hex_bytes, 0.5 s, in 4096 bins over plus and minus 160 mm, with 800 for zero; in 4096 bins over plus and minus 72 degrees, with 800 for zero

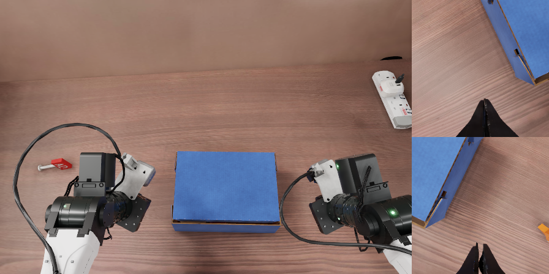R 237 728 231, -15 92 37, 92 -1 40, 0. L -162 726 238, 18 91 37, 89 0 -45, 0. Camera 898, -1 87 49, 100 1 0

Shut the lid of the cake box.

8017F27FF8077FF8002EE8008008008008008002F3
